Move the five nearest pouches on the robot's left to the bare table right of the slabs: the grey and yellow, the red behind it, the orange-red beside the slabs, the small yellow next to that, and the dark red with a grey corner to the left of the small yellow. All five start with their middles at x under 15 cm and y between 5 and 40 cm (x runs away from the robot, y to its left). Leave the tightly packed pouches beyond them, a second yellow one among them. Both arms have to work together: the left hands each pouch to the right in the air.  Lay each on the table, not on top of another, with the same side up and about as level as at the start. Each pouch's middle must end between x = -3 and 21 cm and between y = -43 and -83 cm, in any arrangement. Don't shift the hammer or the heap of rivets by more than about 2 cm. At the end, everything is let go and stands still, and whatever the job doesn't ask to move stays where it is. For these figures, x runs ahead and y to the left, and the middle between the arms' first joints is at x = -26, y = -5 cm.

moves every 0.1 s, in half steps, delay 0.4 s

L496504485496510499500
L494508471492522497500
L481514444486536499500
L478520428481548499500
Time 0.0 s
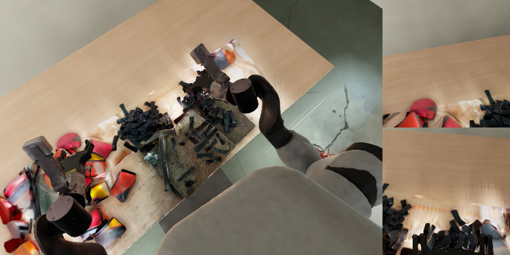C571 R501669356444560557570498571071e594658271 L411664291462556574589500545071e461657174

L469524416478552499500e378358395
L469526416478554499500e391348422
L467528412476556500500
L468528411476556500500
L466528407476556500500
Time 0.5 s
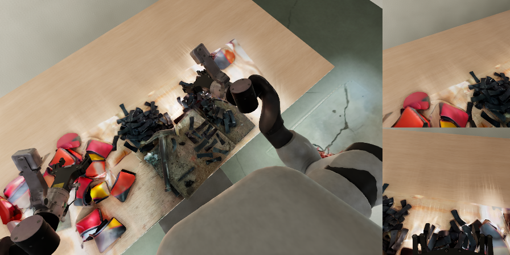C571 R501669356444560557570498571071e594658271 L411667280494564577600498509071e444641160

L467528402477554498500
L462528391480552498500
L461530383482550497500
L461530390487536498500
L465528398490524497500e477434511
